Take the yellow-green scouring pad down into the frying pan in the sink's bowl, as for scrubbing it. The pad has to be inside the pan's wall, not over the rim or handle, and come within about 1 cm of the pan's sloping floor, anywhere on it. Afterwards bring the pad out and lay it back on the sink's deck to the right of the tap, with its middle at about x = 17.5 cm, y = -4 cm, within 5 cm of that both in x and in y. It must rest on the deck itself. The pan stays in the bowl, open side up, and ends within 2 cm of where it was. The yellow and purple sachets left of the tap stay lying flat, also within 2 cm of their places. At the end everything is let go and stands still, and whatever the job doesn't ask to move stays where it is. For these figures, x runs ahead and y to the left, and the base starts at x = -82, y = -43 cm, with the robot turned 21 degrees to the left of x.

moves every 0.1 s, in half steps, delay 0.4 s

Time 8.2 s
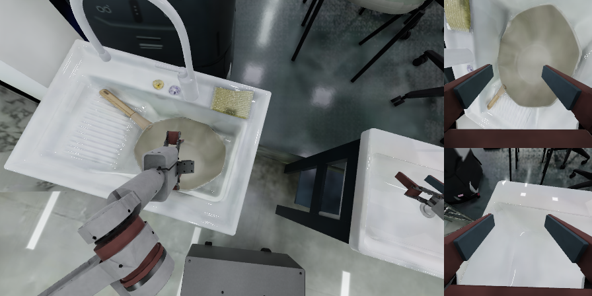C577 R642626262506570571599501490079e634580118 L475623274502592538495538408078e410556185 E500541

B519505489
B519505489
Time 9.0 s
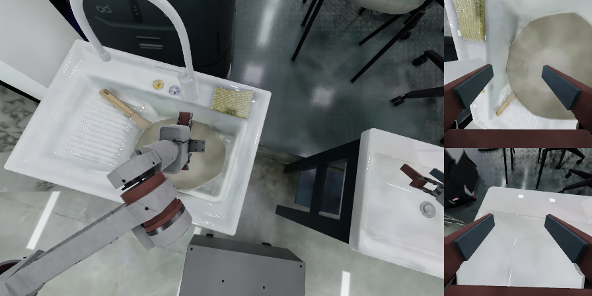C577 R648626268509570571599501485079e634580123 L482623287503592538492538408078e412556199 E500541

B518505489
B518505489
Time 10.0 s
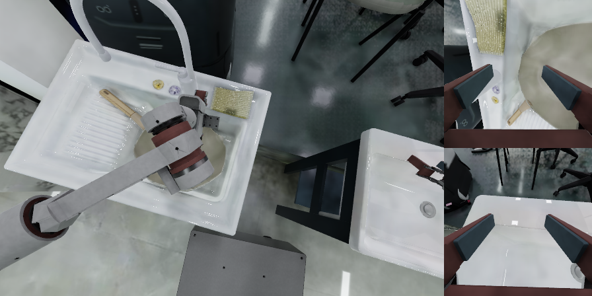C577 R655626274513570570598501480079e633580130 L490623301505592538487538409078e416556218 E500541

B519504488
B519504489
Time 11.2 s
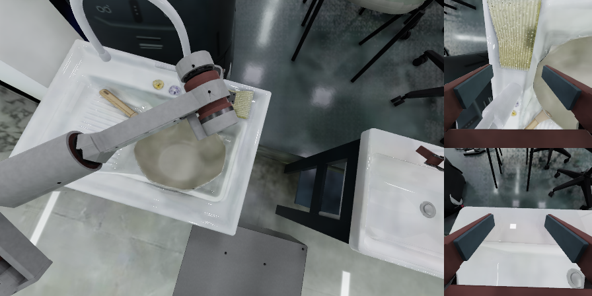C577 R663626279517570569597501475079e633580137 L499623316507592537482538409078e421556237 E500541

L499512498496500501500
L499522498494500502500
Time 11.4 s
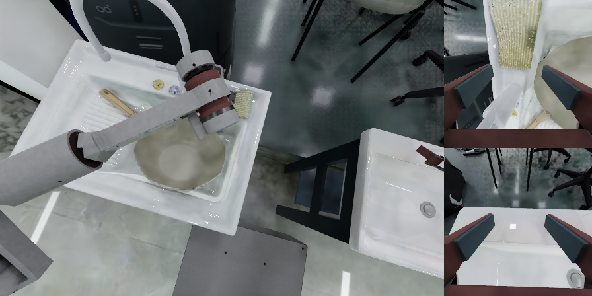C577 R663626279517570569597501475079e633580137 L500623316507592537482538409078e422556237 E500541

L499522498494500502500
L499520496494502502500
L498518499494502502500
L498516499494500502500
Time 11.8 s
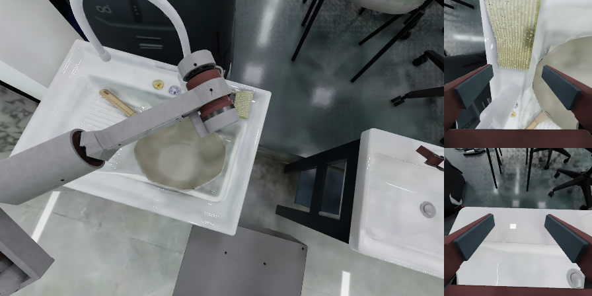C577 R663626279517570569597501475079e633580137 L499625316506593535481536408078e422556238 E500541

L500512500
L500512500498500501500
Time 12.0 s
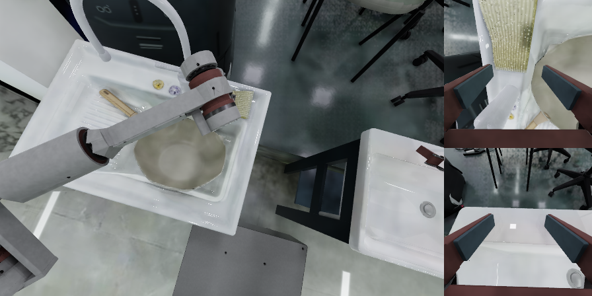C577 R663626279517570569597501475079e633580137 L499628315506594533481533408078e423556238 E500541

L499512498
L500510500498502501500
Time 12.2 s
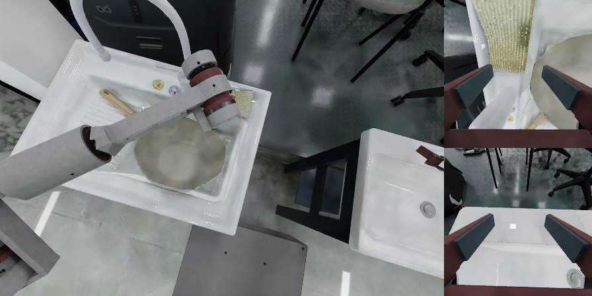C577 R663626279517570569597501475079e633580137 L499629315506595531480531407078e424556238 E500541

L500510500
L498510501498500501500
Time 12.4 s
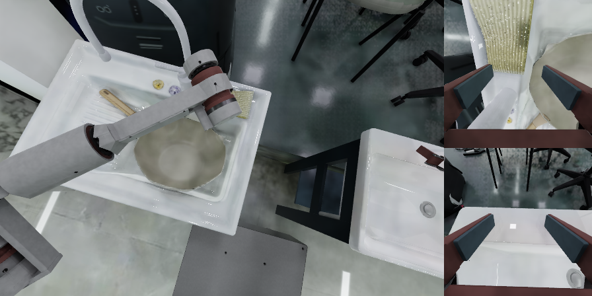C577 R663626279517570569597501475079e633580137 L499631315505595530480531407078e424556238 E500541

L499510498
L499508498
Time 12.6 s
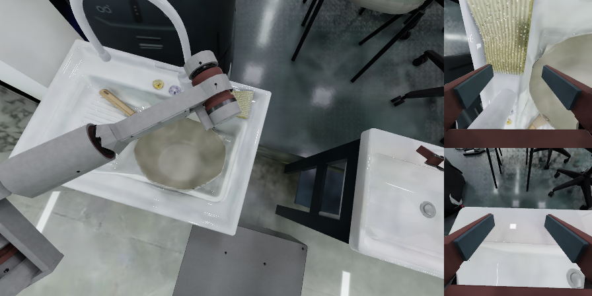C577 R663626279517570569597501475079e633580137 L499632315505595529480530407078e425556238 E500541

L499508498498500501500
L500510500
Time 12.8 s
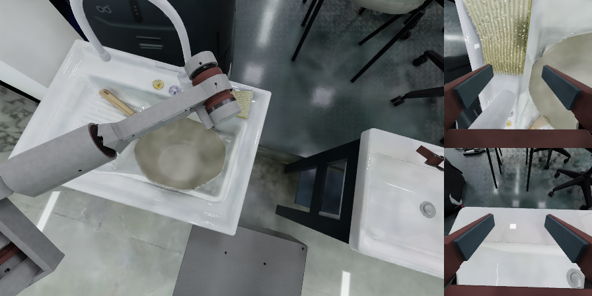C577 R663626279517570569597501475079e633580137 L499633315505596529480529407078e425556238 E500541

L500508500
L499508498498500501500
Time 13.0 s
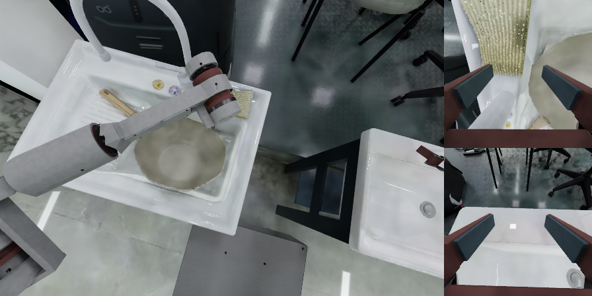C577 R663626279517570569597501475079e633580137 L499633315506596529480529406078e425556238 E500541

L500510500
L500510500
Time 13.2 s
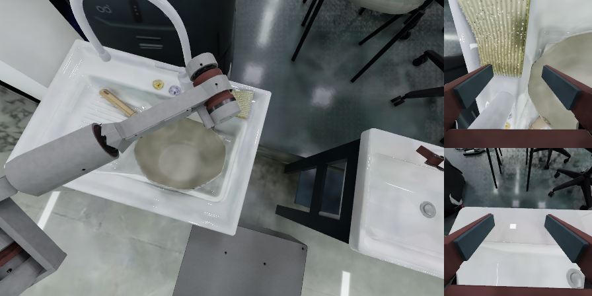C577 R663626279517570569597501475079e633580137 L499635315505596528480528406078e426556238 E500541

L499508498498500501500
L499506498
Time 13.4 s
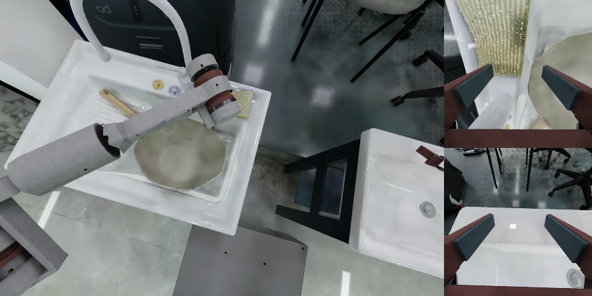C577 R663626279517570569597501475079e633580137 L499636315505596527480528406078e426556238 E500541

hold
hold
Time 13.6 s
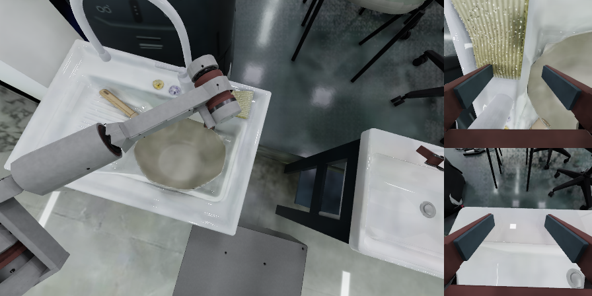C577 R663626279517570569597501475079e633580137 L499636315505596527480527406078e427556238 E500541

hold
hold
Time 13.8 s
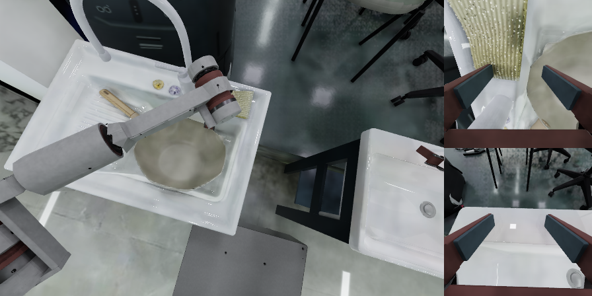C577 R663626279517570569597501475079e633580137 L499637315505596526480527406078e427556238 E500541

L500504500
L501508502
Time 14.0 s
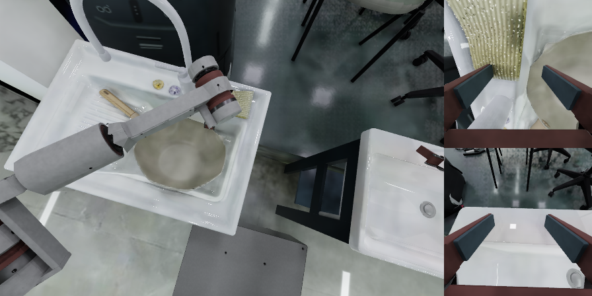C577 R663626279517570569597501475079e633580137 L499637315505596526480527406078e427556238 E500541

L498506501
L498506499
L500510500
L500508500
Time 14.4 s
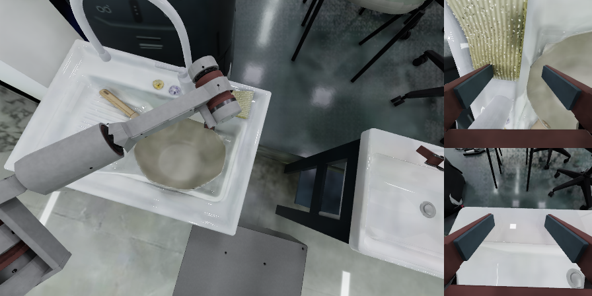C577 R663626279517570569597501475079e633580137 L499638315505596526480527406078e427557238 E500541

L500506500
L499508498
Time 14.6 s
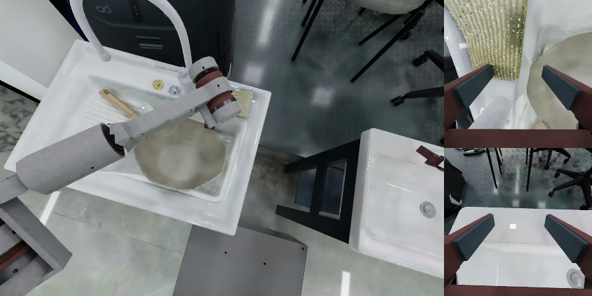C577 R663626279517570569597501475079e633580137 L499638315505596526480527406078e427557238 E500541

L499508498
L499508498
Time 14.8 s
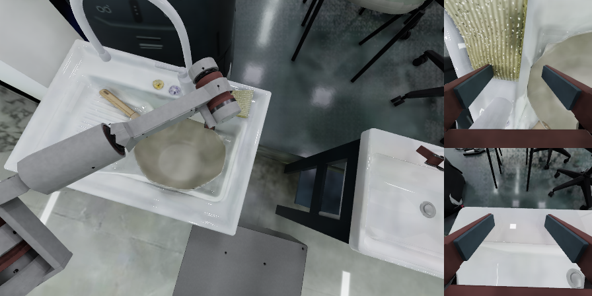C577 R663626279517570569597501475079e633580137 L499639315505596526480527406078e427557238 E500541

L500510500
L500500500
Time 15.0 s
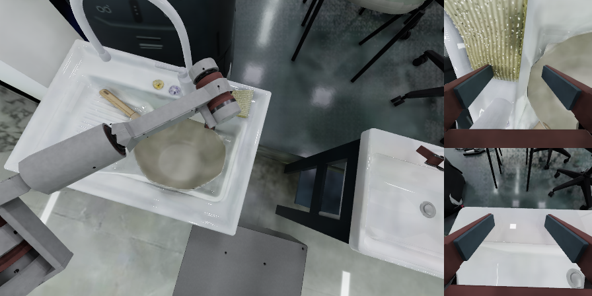C577 R663626279517570569597501475079e633580137 L499639315505596526480527406078e428557238 E500541

L500500500
L500504500
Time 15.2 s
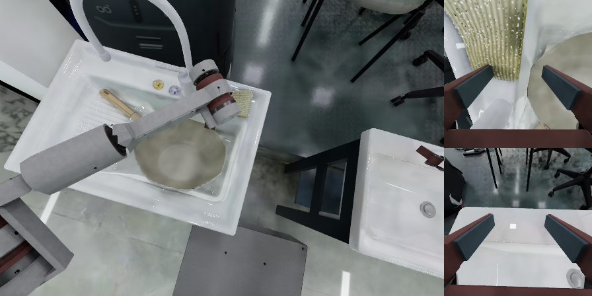C577 R663626279517570569597501475079e633580137 L499640316505596527480527406078e428557238 E500541

L500500500
L498498499
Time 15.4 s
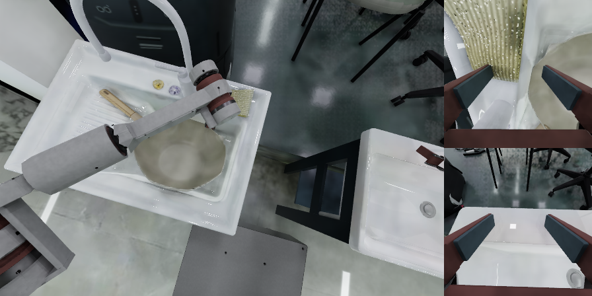C577 R663626279517570569597501475079e633580137 L499640316505596527480528406078e428557238 E500541

hold
hold
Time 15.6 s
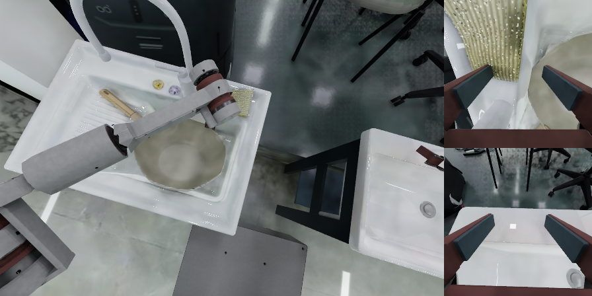C577 R663626279517570569597501475079e633580137 L499640316506596527480528406078e428557238 E500541

hold
hold
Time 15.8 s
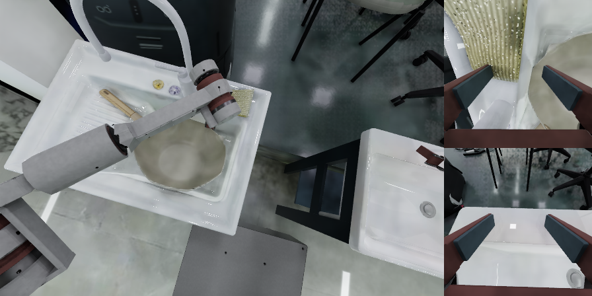C577 R663626279517570569597501475079e633580137 L499640316505596527480527406078e428557238 E500541

L500502500
L502504499
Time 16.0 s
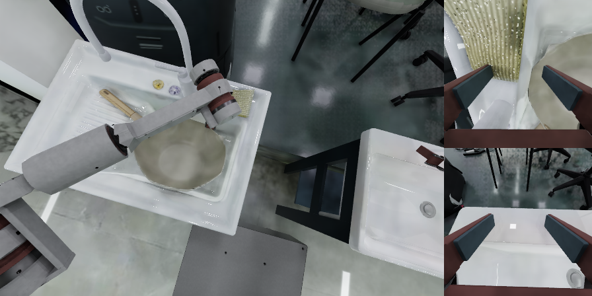C577 R663626279517570569597501475079e633580137 L499640316506596527480527406078e428557238 E500541

L499502496
L498500492
L497502490
L497502490
L497490495
